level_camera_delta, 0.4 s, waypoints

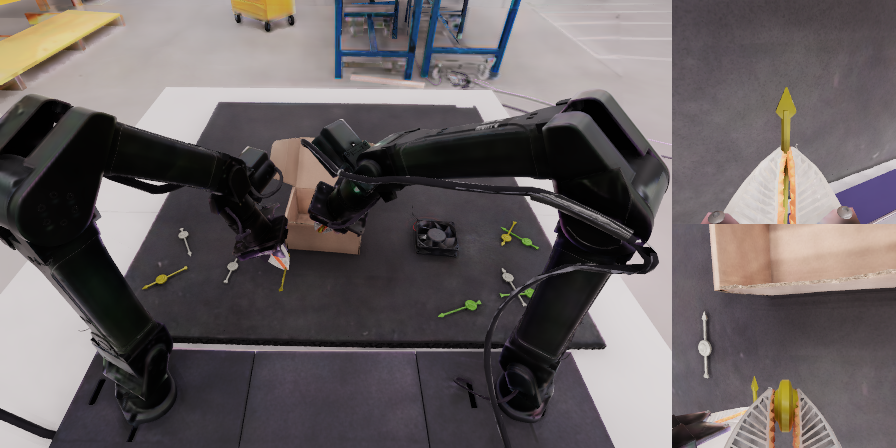R -23 484 496, -40 85 34, 88 45 -11, 10. L -100 547 458, 44 90 -2, 90 -44 -3, 2. Camera 629, 0 69 72, 100 0 0

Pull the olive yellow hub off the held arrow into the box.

R520510553490495474490 L474510491501498526498
